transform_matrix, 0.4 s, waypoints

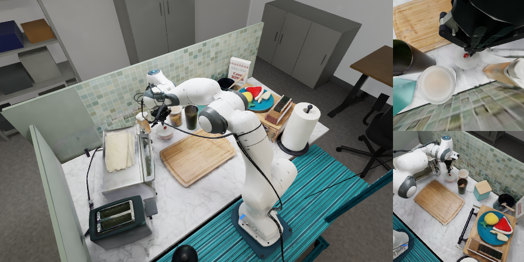R 723 105 111, 0 -1 -100, 32 95 0, 0. Camera -148 445 1100, 54 -37 -76, -57 -82 0
matrix: -0.946 0.324 0.005 0.723 0.324 0.946 -0.006 0.105 -0.006 -0.004 -1.000 0.111; gripper: 0.000

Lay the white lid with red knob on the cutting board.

matrix: -0.945 0.326 -0.003 0.718 0.326 0.945 -0.003 0.096 0.002 -0.003 -1.000 0.095; gripper: 0.036
